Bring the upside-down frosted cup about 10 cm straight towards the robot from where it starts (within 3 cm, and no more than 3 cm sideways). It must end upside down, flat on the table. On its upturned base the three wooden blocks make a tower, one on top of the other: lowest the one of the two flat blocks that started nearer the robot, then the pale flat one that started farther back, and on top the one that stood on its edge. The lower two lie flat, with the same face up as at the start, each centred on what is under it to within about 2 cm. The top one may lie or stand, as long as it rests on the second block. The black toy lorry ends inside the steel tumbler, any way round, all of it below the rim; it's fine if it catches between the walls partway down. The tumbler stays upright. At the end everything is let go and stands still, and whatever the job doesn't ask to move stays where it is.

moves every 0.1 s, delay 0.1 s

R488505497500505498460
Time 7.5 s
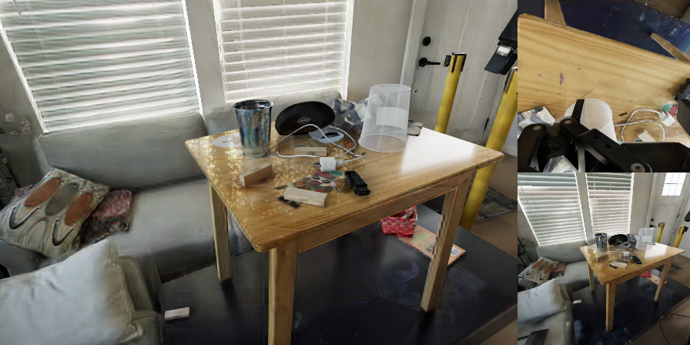C529 R603533382468595506430481431087e677483271

R475510493500511496460
R463515491500516494460
R457518490500518493468
R457520491500519493478
R458520493499519494488
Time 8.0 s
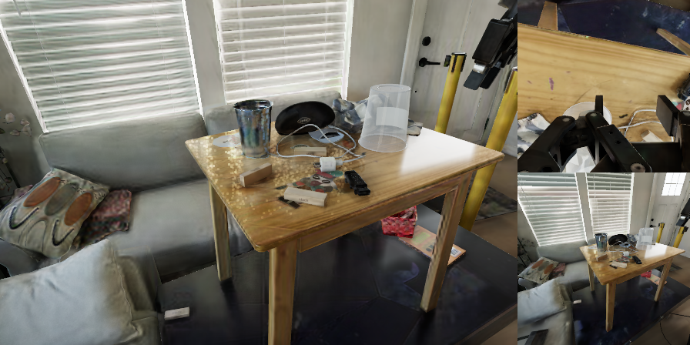C529 R593536378475596510421486441049e674482271

R459520494498520494500
R460519494498520494500
R459519495498520494500
R458518495498520494500
R457516496497520494500
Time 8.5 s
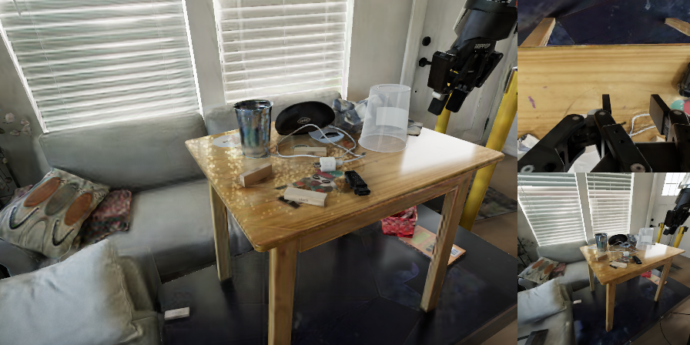C529 R578544373486598513409493460042e665476273

R456516496496519494500
R454516496496519494500
R453516496496519495500
R452517496496514497500
R452518496497509499500
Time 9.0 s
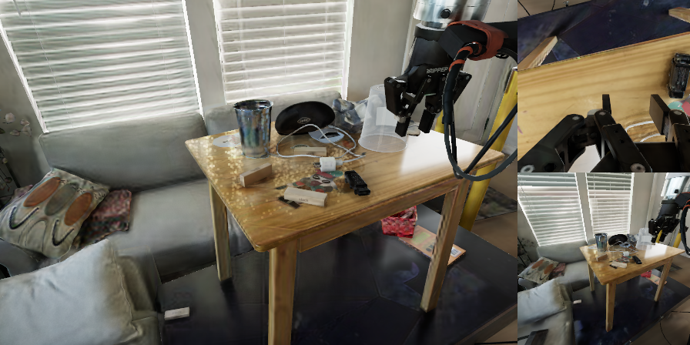C529 R565551370497599513402499480042e654471279

R464512498497505500500
R468511498498503500500
R470510498498503501500
R471509498
R477507499
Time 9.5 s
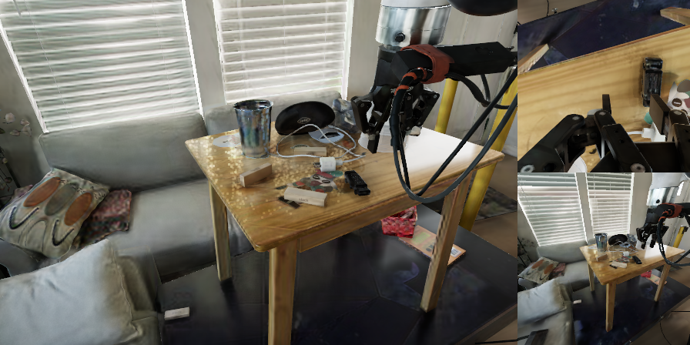C529 R552557367499599511401501486042e646467287

R480507500
R483507501
R484507501
R485506501
R486505501
